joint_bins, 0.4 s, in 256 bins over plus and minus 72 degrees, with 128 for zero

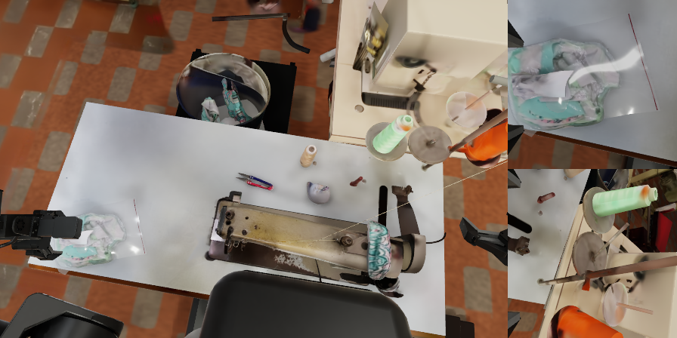R joints 23 -19 -41 -132 2 54 65, 353 -433 264, 74 32 -60, 38 -92 -2, 106. L joints 26 122 -51 -113 30 -1 -8, 144 547 137, 0 0 -100, -98 -19 0, 76. Camera 158 43 944, 29 5 -95, 17 -99 0

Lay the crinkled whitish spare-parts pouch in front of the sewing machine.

128 128 128 128 128 128 128 255 135 111 139 139 121 135 124 183
